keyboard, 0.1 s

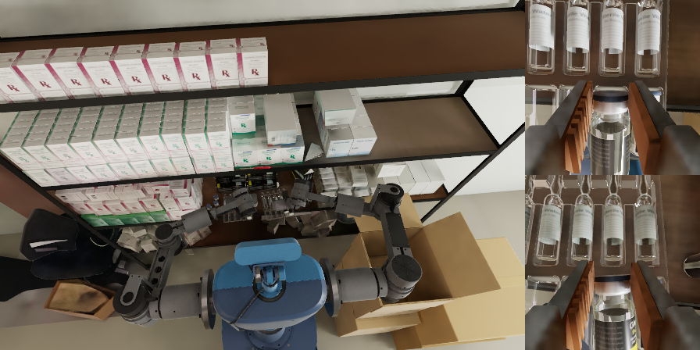R 89 1203 646, -12 87 47, 98 2 20, 20. L -113 1203 629, -5 95 30, 99 1 14, 19. Camera 1278, -1 83 56, 100 1 0

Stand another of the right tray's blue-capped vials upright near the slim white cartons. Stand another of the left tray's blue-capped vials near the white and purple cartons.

R> d3 r4 w1 i2 e1 x5 L> a4 r3 i2 x4
